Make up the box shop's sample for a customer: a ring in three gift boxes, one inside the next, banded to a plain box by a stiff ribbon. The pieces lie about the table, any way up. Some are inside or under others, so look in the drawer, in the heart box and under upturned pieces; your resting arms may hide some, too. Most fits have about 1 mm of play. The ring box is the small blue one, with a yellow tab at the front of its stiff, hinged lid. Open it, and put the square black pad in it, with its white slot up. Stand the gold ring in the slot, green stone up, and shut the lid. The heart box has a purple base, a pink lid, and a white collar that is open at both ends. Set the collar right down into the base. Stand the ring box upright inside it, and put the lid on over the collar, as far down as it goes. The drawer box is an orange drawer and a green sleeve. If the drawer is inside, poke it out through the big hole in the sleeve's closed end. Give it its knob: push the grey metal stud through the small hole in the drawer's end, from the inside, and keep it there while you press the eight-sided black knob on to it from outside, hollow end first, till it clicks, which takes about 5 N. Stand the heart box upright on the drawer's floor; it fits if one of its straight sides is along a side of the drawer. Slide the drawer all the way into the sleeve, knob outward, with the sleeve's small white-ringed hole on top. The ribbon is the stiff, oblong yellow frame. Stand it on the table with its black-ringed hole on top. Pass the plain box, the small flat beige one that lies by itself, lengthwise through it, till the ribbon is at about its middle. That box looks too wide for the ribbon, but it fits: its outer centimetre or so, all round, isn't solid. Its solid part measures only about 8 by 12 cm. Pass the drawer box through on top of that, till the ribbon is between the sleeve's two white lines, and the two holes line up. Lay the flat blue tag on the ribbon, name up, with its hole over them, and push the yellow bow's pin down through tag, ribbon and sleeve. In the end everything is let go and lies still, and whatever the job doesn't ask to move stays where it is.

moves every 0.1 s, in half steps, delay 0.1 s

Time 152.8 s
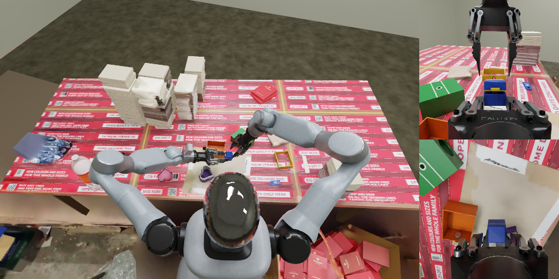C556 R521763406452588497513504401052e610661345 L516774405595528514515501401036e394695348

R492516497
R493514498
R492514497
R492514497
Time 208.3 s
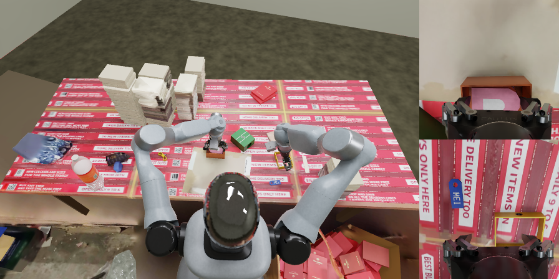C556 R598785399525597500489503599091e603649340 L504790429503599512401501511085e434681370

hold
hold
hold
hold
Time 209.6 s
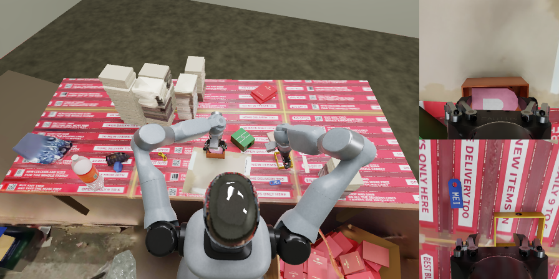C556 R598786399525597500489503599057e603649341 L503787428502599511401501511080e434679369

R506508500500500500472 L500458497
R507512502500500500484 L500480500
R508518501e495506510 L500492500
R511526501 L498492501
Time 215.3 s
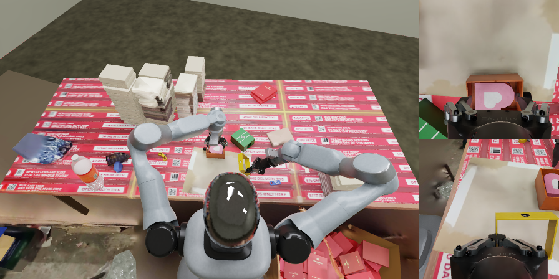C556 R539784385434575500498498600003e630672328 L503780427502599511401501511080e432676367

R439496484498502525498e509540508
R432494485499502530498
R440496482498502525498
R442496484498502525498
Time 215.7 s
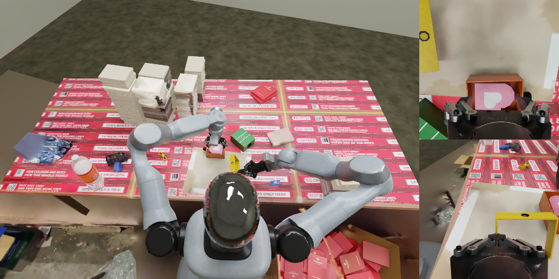C556 R526783382421561501500498600003e632679330 L503780427502599511401501511080e432676367

R432492485499502530498
R442498481498500525498
R443498483499500524498
R443496488499502524498
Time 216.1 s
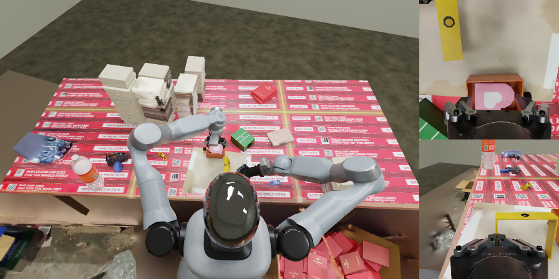C556 R514782379411545502501499600003e631686334 L503780427502599511401501511080e432676367

R449498486498502523498
R465500493500500516498
R472506495499500511498
R475508498501500510498e500542506
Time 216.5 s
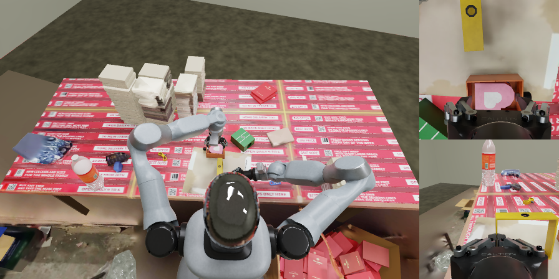C556 R505782377405532503502499600003e629693339 L503780427502599511401501511080e432676367

R478512495499500508498e503544500
R483508499499502508498
R484506500501502507498
R489510499
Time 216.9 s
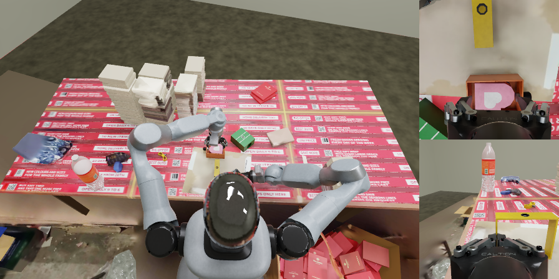C556 R501784376404527503503500600003e628700340 L503780427502599511401501511080e432676367

R494512500e502524496
R497514503e505526493
R500508503
R500504503
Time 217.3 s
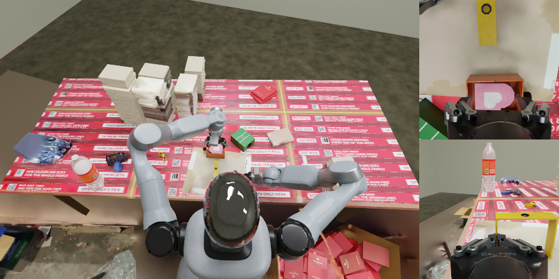C556 R500786375403526503503499600003e628704340 L503780427502599511401501511080e432676367

hold
hold
hold
hold
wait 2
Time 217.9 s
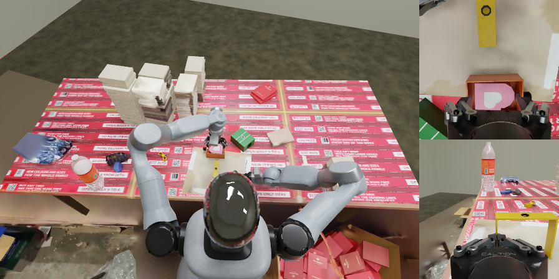C556 R500787376403526503503499600003e628704340 L503780427502599511401501511080e432676367

hold
R500504500
R501510502497500500498
R501512502
R500510500
R500504500
hold
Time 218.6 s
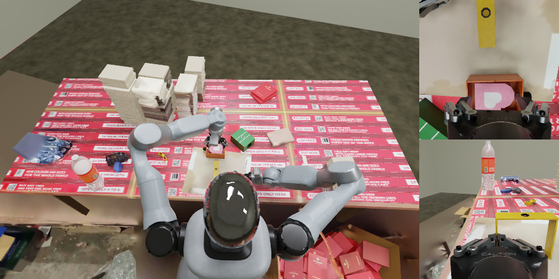C556 R500788376403526503503500600003e628705340 L503780427502599511401501511080e432676367

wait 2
R500502500500500500516
R500502500500500500516
R500500500500500500513
hold
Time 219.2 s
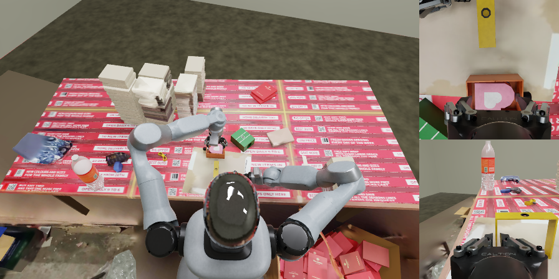C556 R500788376403526503503500600016e628705340 L503780427502599511401501511080e432676367

hold
hold
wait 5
R512498498500500500540 L498498501499494498500
R521494497500500500540 L496496501497490497500
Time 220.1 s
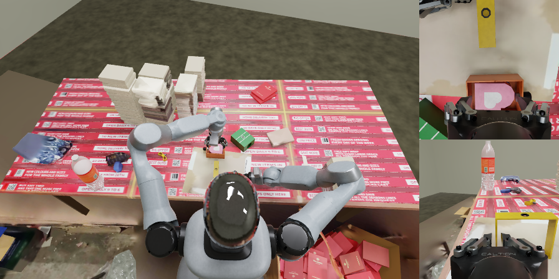C556 R500788376403526503503500600023e628705340 L503780427502599511401501511080e432676367

R542490506497506500540 L491490505495480494500
R553486513494514500540 L490486506491470492500
R555488524490524498540 L487486509488466489500
R544488531487532498530e536496440 L487488509488466489500
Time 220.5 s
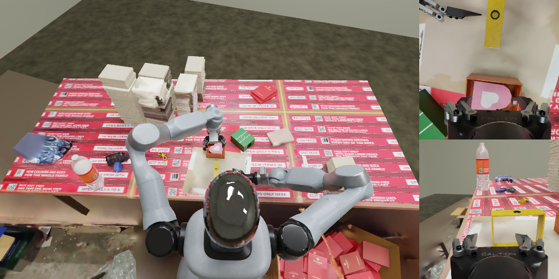C556 R509787378404526509510503599078e633703333 L501778427506600506400506494080e430676367

R539488533486534499515e533498443 L484494509488464489500
R536488533486536502505 L490496506488464489500
R537492534486536499500 L487496506487464490500
R539492533486534499500 L487496506487464490500
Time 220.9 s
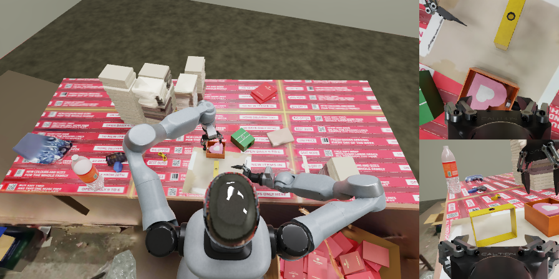C556 R517785385409530530535513593101e639702323 L498777429513599499406512468080e427678366

R539492533486534499500 L485498507488464489500
R539494533486536499500 L485500507488466489500
R536492533486536499500 L487500506487466490500e488500495
R534492531486534499500 L487500506487464490500e489496493
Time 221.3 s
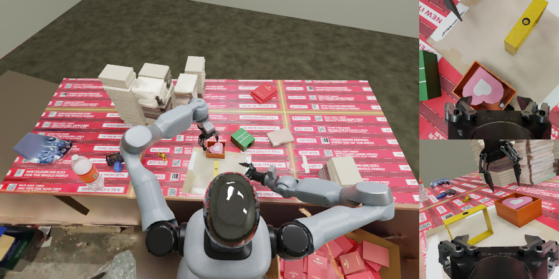C556 R525784393420535549558522579101e642701316 L494777429521598494418514444080e423680365

R536492533486534499500 L485500510489464491500
R537492534486534499500 L485500510489464491500
R535492535486534499500 L487504506488464489500
R535492535486534499500 L488504505488466489500
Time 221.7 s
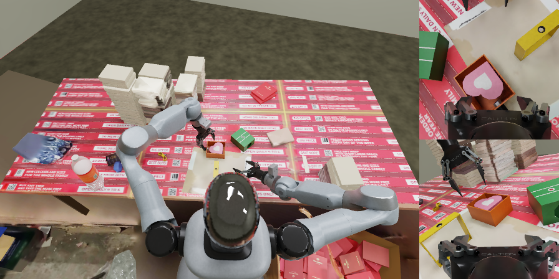C556 R533784400435543563576529558101e643700312 L491777430530595492436514424080e420681364

R535492535486534499500 L487504506488466489500
R534492534487534498500 L488504505488464489500
R531492534487534498500 L487506506488464489500e478506490
R531494534487534500500 L490506503487466490500e480506488
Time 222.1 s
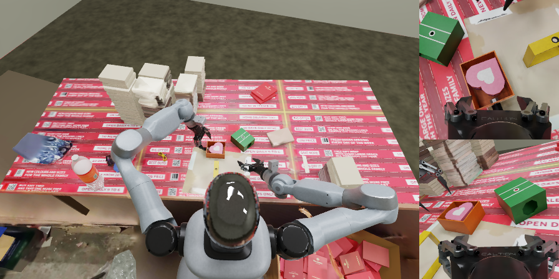C556 R542784408455551573589532533101e642699314 L487778431539592493459510409080e414684362

R532492538489534499500 L485510505487466490500
R534494537487534498500 L487510506488464489500
R532492538487532498500 L487514503489470491500
R537494540487534498500 L496510501491476492500
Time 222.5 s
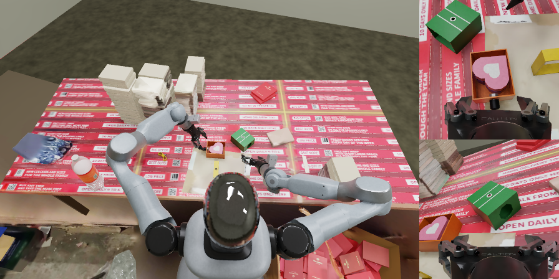C556 R549784414474560576594533505101e640699321 L484780431547588496484504401080e409686359

R538494541487536498500 L497508500493486495500
R538494541489534499500 L499504498497494497500
R539494543489534499500
R541496542487536498500
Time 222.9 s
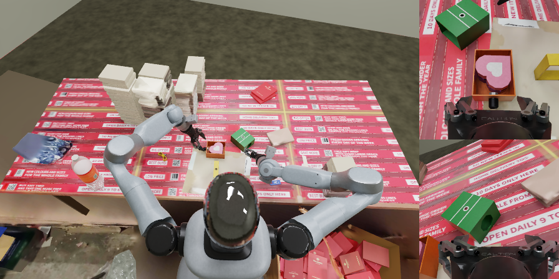C556 R557784422494568573592531478101e635697330 L483781431550587497493501400080e407688358

R538494544487536498500
R539496543487536498500
R542496543487536498500
R542496543487536498500
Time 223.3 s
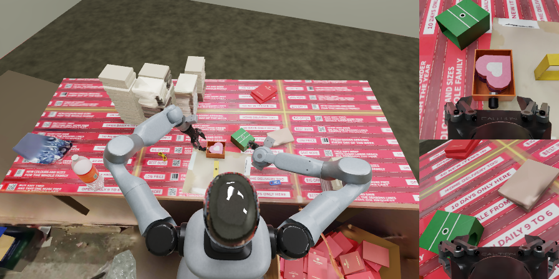C556 R565785429514576564584526452101e628696340 L483781431550586497493501400080e407688358

R542496546487536498500
R540498544487536498500
R542498543487538498500
R545502541487538498500
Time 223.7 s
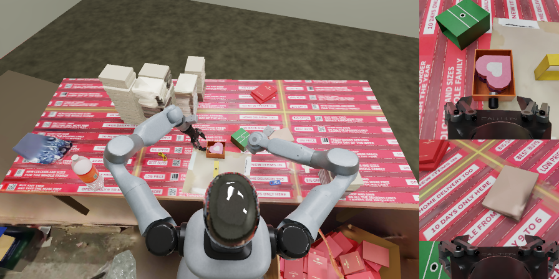C556 R573785436530581550569518430101e619696349 L483781431550586497493501400080e407688358

R545504541487538498500
R541504536489534499500
R528502526492522499500e471522522
R525502520494518500500e476526518
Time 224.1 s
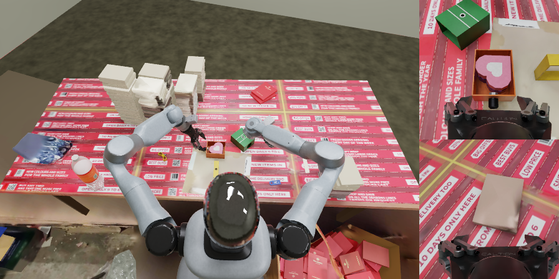C556 R580786443541585534551510414101e610697356 L483781431550586497493501400080e407688358

R519508516493518501500
R517506517494518500500
R516502515494514500500
R515504511494512500500
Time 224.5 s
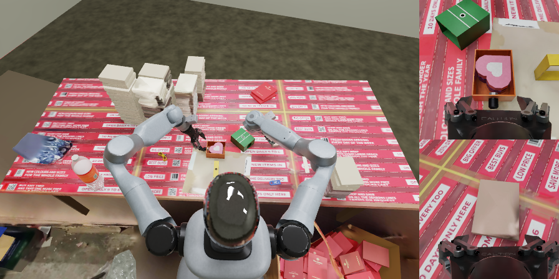C556 R584787447544586525541506409101e605700360 L483781431550586497493501400080e407688358

R513502510497512500500
R511504509497512500500e482522510
R511504509494510500500e482524510
R507506505496508501500
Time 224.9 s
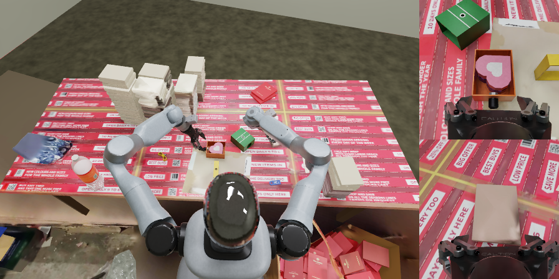C556 R586787449547586518533502406101e601702362 L483781431550586497493501400080e407688358

R505502503
hold
hold
hold
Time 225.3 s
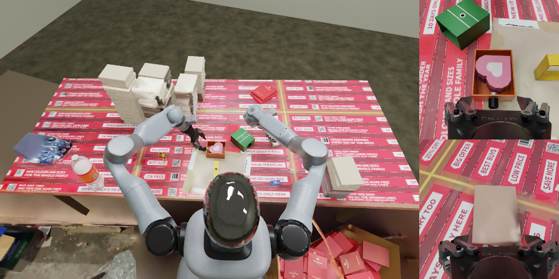C556 R587787449547587517531502405101e600704363 L483781431550586497493501400080e407688358

hold
R506510500
R513516500500498500500
R520526502
R524530503
R523530502
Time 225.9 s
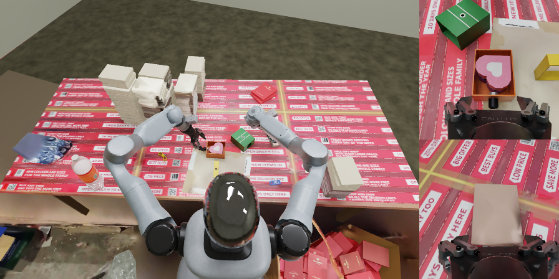C556 R589792450546587518532502405101e601705362 L483781431550586497493501400080e407688358

R518518500
R514514501
R513514502
R514516501
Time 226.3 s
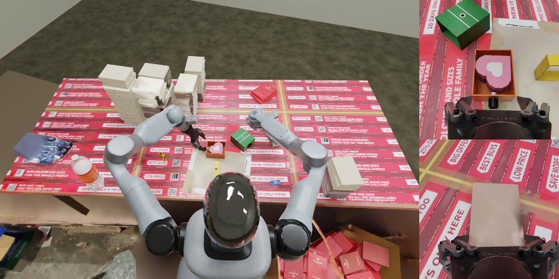C556 R591795450546587518532502405101e601707362 L483781431550586497493501400080e407688358

R511514501
R511510501
R510510502
R510512502
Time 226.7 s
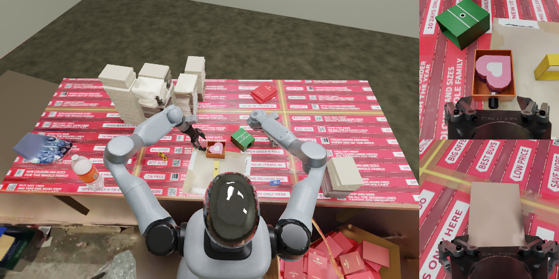C556 R592797450546587518532502405101e601708362 L483782431550586497493501400080e407688358

R508508501
R504504499
hold
hold
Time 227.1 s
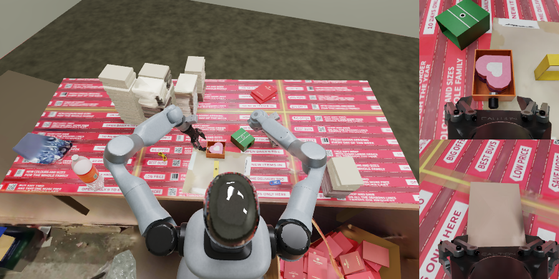C556 R593798450547587517532502405101e601709362 L483782431550586497493501400080e407688358

R503500500500500500460
R503500500500500500460
R503500500500500500460
R503500500500500500460
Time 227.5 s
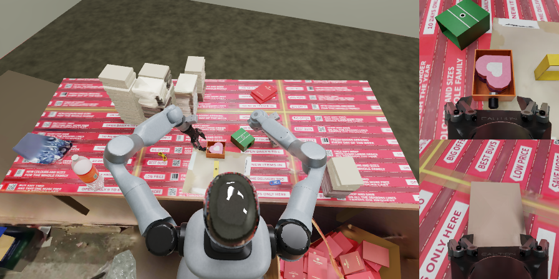C556 R593798451547587517532502405082e601709362 L483782431550586497493501400080e407688358

R503500500500500500460
R503500500500500500460
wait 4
R500488500
R500478500
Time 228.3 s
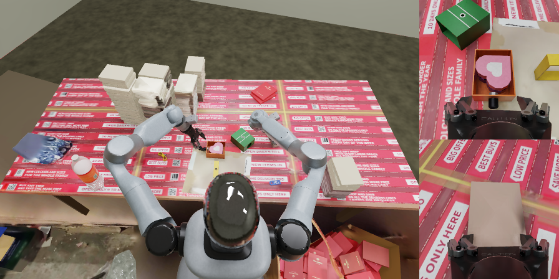C556 R594798451547587517532502405082e601709362 L483782431550586497493501400080e407688358

R495454497500494500490
R488440492500488500490
R479442484500474500490
R469452476500464500490
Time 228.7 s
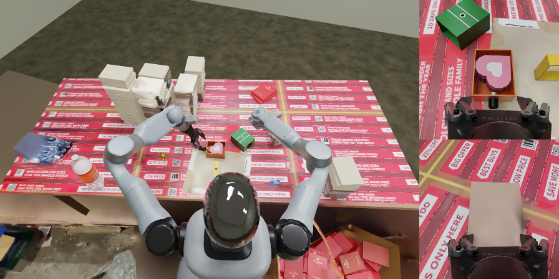C556 R593790449546587520538501407081e605704360 L483782431550586497493501400080e407688358

R464466470500460500490
R461472470501458502490
R463480466501458502490
R466480466500458500490
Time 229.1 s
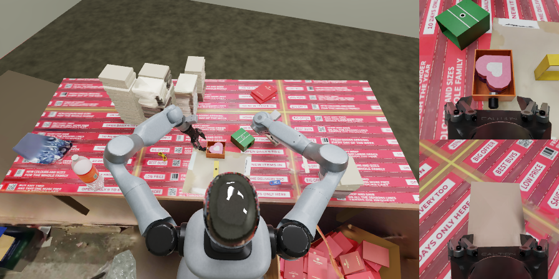C556 R587783443538587532561502421081e615700353 L483782431550586497493501400080e407688358

R463484466500458500490
R463484469500460500490
R466488466500460500490
R464488467503458500490
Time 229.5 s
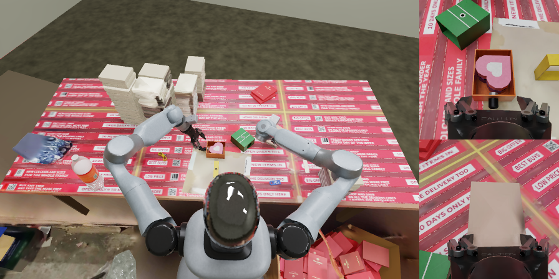C556 R580780436526587542584502445081e624697344 L483782431550586497493501400080e407688358

R467488465500460500490
R465490465500460500490e529482463
R466490469501460502490
R469492463500460500490
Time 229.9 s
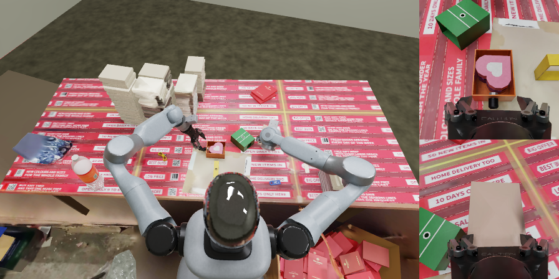C556 R574779430514587547595502468082e630695337 L483782431550586497493501400080e407688358

R469492466500460500490
R466494466500460500490
R469496466500460500490
R467496465500460500490
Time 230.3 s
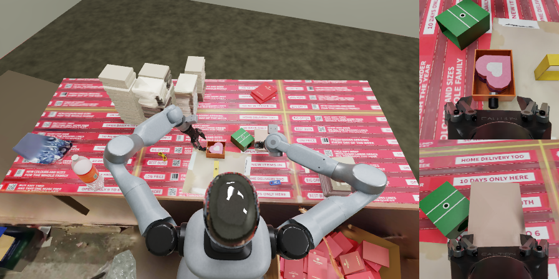C556 R568778423500587549600502497081e635694329 L483782431550586497493501400080e407688358

R470496465500462500490
R469498466501462502490e514482470
R469500466501460502490e511476472
R471500466502460499490
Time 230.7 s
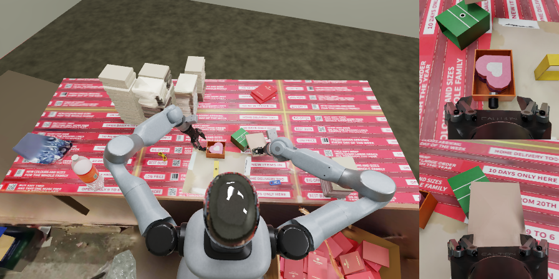C556 R562778416485587547597503526081e639693322 L483782431550586497493501400080e407688358

R473502468500462500490
R470502465500462500490
R473502468500462500490
R471504466500460500490e495458497
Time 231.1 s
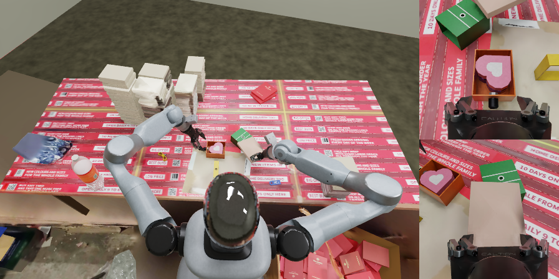C556 R556778408472587541585503552081e640689319 L483782431550586497493501400080e407688358

R471506469502462499490
R473506471502462499490
R470508468500460500490
R471508469500462500490e481458518
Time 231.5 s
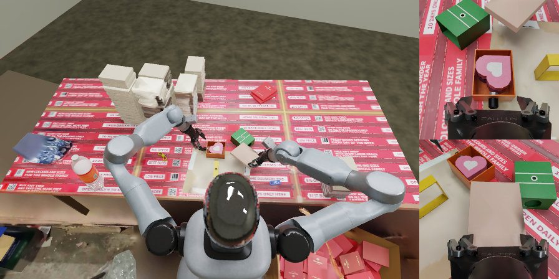C556 R550780401461587531567503574081e639684318 L483782431550586497493501400080e407688358

R471510472500462500490e475448526
R477512473500460497490
R475516471502460499490
R471516469502462499490
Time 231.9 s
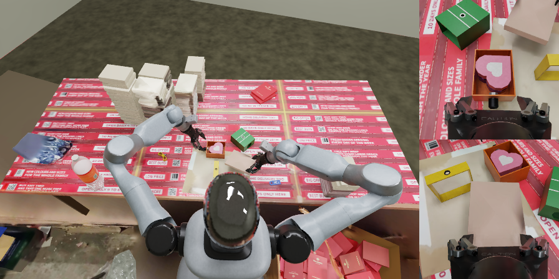C556 R545782395454587519543503590081e635677323 L483782431550586497493501400080e407688358

R473524468500462500490e470472539
R474526470500464500490e467474541
R489518483500478497490
R485514489500484500490
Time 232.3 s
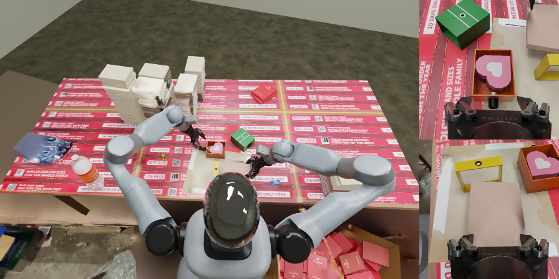C556 R540786389450587507519503598081e631674329 L483782431550586497493501400080e407688358

R484516490500484500490
R485518489499486498490
R486512493500490500490
R486510493500492500490
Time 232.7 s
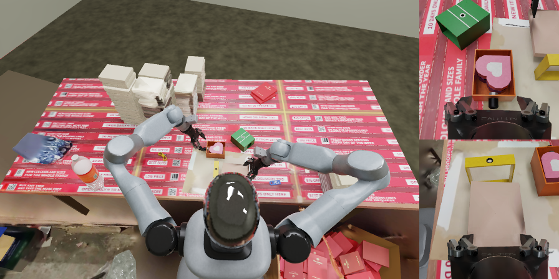C556 R537790386450587502509503600081e628673333 L483782431550586497493501400080e407688358

R486508496502494499490
R485508497
R483508499501496502490
R486506496
